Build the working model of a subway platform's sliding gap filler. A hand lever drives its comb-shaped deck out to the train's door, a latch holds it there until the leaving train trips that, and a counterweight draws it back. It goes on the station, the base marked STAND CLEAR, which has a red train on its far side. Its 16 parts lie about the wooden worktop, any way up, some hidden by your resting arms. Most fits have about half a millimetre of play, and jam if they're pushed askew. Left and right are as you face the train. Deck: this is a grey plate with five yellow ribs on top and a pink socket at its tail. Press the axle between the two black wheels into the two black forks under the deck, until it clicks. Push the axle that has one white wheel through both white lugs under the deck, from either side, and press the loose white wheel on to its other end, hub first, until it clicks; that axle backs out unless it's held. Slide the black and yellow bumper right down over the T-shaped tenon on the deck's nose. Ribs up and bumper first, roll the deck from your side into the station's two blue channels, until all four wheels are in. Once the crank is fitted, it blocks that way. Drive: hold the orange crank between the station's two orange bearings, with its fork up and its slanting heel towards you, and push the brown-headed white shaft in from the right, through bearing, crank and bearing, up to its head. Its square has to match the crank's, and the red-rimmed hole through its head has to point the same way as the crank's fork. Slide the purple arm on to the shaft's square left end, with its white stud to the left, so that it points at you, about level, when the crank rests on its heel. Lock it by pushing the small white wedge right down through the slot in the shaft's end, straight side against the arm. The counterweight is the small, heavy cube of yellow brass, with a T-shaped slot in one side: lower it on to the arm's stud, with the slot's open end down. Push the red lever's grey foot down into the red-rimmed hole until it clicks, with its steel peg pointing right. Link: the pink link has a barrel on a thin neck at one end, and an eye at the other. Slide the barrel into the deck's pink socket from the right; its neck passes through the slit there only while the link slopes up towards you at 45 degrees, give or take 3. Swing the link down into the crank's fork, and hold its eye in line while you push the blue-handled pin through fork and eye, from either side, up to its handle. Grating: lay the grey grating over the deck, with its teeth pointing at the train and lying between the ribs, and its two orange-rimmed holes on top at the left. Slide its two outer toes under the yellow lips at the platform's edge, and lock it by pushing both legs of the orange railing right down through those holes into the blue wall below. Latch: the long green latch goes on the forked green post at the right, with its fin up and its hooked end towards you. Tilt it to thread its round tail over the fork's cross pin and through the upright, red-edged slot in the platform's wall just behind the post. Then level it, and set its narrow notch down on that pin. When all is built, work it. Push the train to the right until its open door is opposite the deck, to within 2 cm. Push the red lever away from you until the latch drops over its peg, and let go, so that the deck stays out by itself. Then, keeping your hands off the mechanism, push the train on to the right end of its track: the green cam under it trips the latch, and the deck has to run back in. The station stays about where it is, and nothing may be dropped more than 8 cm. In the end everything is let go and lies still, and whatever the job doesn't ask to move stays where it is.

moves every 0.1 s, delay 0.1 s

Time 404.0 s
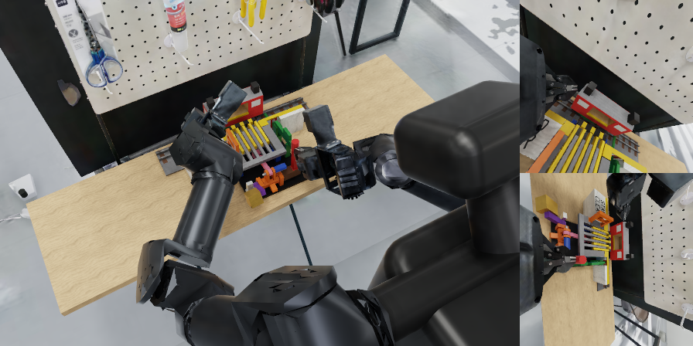C555 R522715419466564568589500545000e621690364 L464714446484558580578558474000e475675320

R498500505
R499500502
hold
hold
R499500503
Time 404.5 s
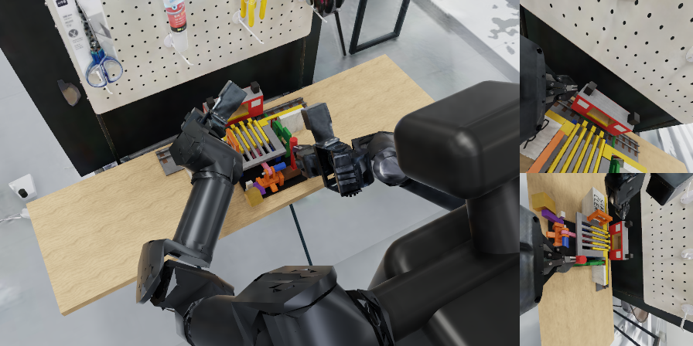C555 R522715420466564568589500545000e620690365 L464714446484558580578558474000e475675320

R498501505
R497501506
R497502507
R498501506e500496509
R498501506e501496510
